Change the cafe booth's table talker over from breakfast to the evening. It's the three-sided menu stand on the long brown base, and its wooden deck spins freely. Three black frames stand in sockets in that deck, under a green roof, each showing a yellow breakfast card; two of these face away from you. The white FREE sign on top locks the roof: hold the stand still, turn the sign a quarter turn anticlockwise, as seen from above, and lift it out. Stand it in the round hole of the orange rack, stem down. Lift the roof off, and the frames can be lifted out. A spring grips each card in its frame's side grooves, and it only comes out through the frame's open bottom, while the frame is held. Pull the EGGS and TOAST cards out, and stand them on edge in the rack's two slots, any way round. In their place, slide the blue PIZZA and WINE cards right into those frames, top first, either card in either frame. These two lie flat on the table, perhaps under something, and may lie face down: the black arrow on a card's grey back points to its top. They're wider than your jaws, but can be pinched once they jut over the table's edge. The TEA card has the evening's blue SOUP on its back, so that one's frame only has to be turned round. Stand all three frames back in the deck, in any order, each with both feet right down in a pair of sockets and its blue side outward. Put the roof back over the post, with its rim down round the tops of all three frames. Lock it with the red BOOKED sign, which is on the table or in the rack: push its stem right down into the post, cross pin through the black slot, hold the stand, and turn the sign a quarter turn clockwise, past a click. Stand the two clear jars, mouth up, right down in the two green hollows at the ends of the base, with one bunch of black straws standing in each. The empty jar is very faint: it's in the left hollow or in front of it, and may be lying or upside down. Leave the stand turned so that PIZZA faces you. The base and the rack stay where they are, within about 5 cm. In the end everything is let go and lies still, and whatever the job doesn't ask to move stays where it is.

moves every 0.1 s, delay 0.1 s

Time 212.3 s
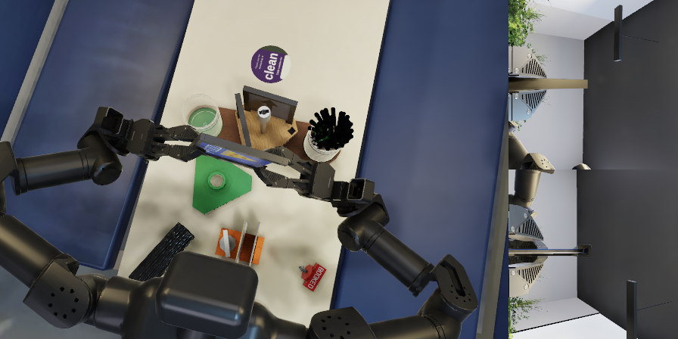C580 R504723292418447520523500597029e601741212 L476714299584450480477500403014e363722274

hold
R513508497
R525516494
R529521496
R528522499497501494500 L500502500500498507490
R530523502495500488500 L499505500500496515490
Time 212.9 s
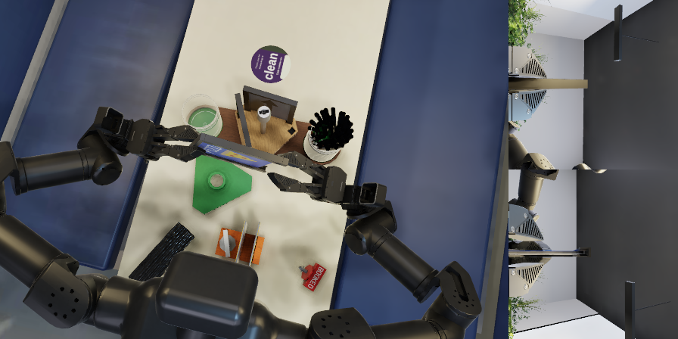C580 R513728290417448519522500597029e603739209 L476715299586452480477499403014e362721273

R521515503496500491500 L497501502500496510490
R513507506497501489500 L498500501500496510490
R509508508495499485500 L500505501500495516490
R513506511494500482500 L498503502500493518490
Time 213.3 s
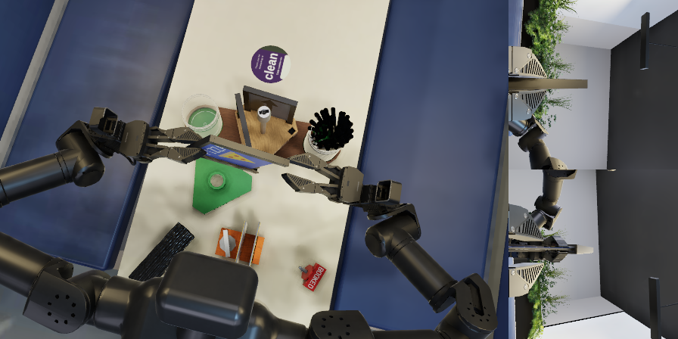C580 R520735292408466522522505597029e606730204 L476718299595473487485493401014e354719261

R511506510494499482500 L501502501500494518490
R511506509495500482500 L505504500500493517490
R511506509495500482500 L508505501500491516490
R510507508494501482500 L511508500500490515490
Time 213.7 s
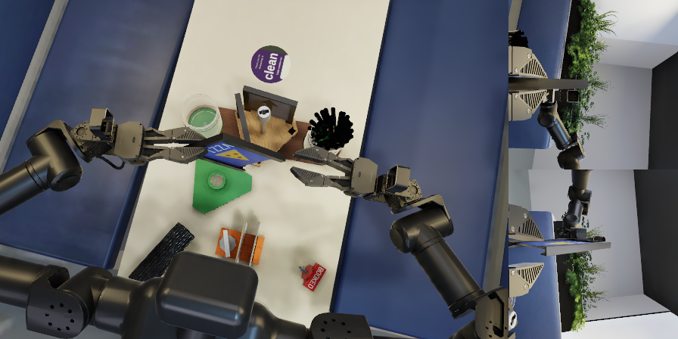C580 R524739295403490523522509597029e609722200 L478722300600496496496490401014e349719250

R510507508494502482500 L514510500499490515490
R509509506494503482500 L518513499498489515490
R507510505495504483500 L521514500499488514490
R506511503495505483500 L524516498498488513490
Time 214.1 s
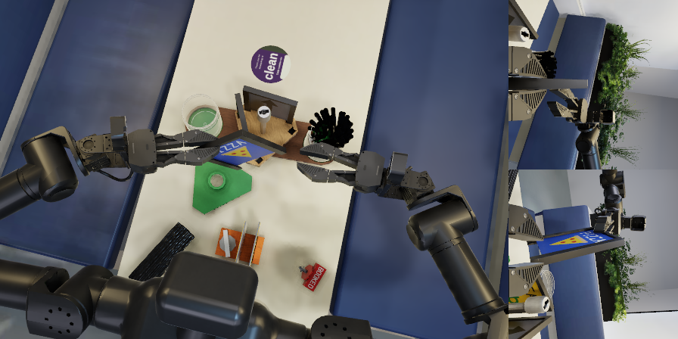C580 R527745298405517526528513595029e609715197 L484728301597519514516488402014e349718249

R505512502494506483500 L525517499498488513490
R505513500494507484500 L526518500498489514490
R504514498494507484500 L526518501497489514490
R506517495494508484500 L528519503497488514490
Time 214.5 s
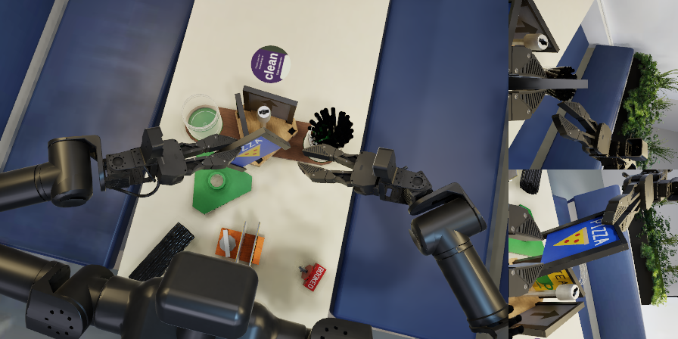C580 R530753298417545532542515590029e609711194 L495737303585541532540490409014e357708264

R506516494495508485500 L529518504497488514490
R508519491495509485500 L529518506497489514490
R509521489495509486500 L530517509497489513490
R506512492497505492500 L519509507498493507490e536488526
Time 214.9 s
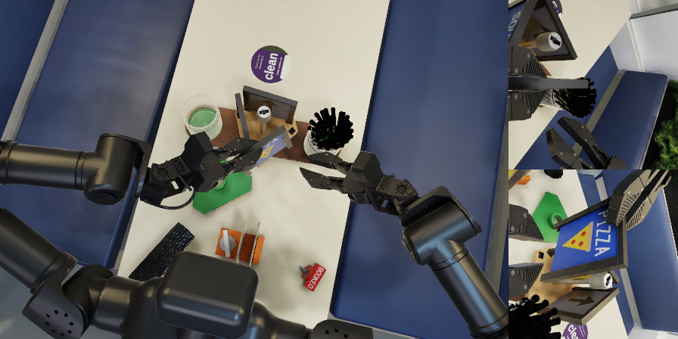C580 R533762295433565537557512582029e609709192 L507746305568559544557495418014e374696282

R507513491497506493500 L517511510498494506490e534494521
R512519489496509490500 L520518515497491509490
R509517487497507491500 L520516512498493508490
R510517487497507492500 L513515517499496504490
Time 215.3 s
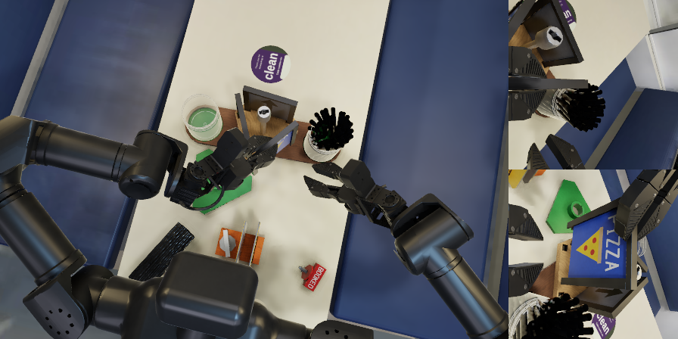C580 R537768292444572539565509576029e609708191 L513751308558567547564499423014e388692290

R512520486497509492500 L508517522499498501490
R511519486497508492500e499491494 L505519521499498501490
R505512489497504496500e499493497 L501512512
R504512491497503497500 L500509507
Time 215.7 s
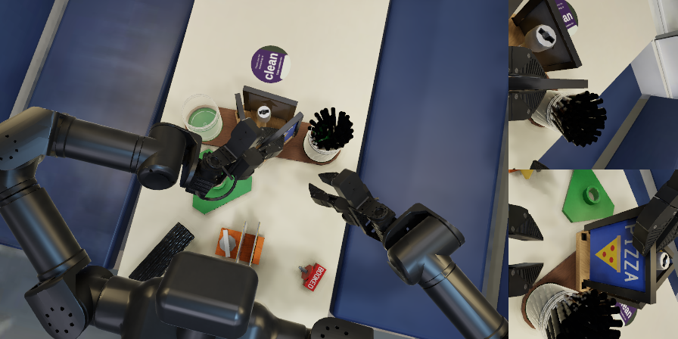C580 R541774287456579542573504568029e609706189 L516757314555568548566500425014e395693293

R506512492498504496500 L500509506
R505511491498504496500 L499510506
R505509492498503497500 L500508504
R504508494498503498500 L500506504
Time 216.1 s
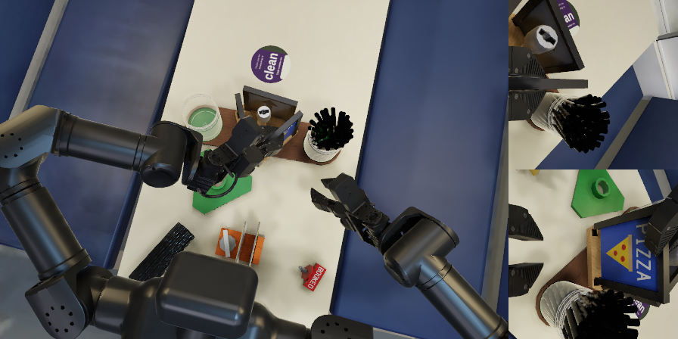C580 R543778285462582543577502564029e609705188 L516760316554568549566500425014e396694294

R503507495499503498500 L500506503
R502506494499502498500 L500505504
R502506494 L500505504
R503506495499502498500 L500505504
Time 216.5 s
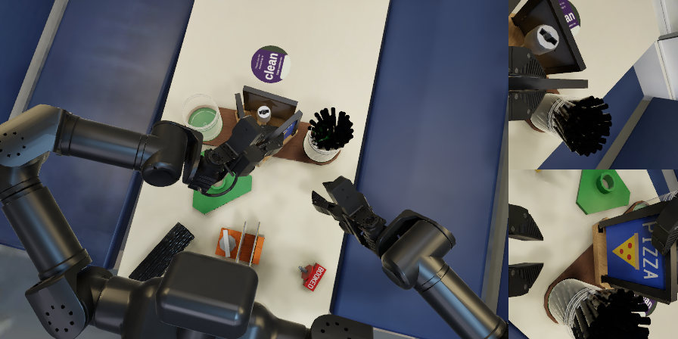C580 R544780283466584543579500561029e609705188 L516762317554568548566500425014e396696294

R503506496498502498500 L500504503
R500504497 L500502502
hold
hold
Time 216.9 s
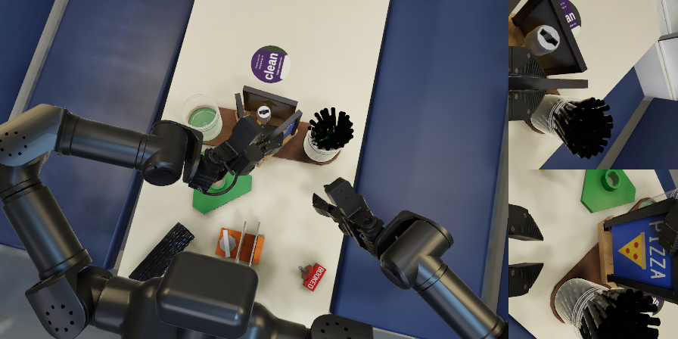C580 R545781282468585542580500560029e609705189 L516763318554569548566500425014e396696294

hold
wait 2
L500502501
L500502502
L500503503
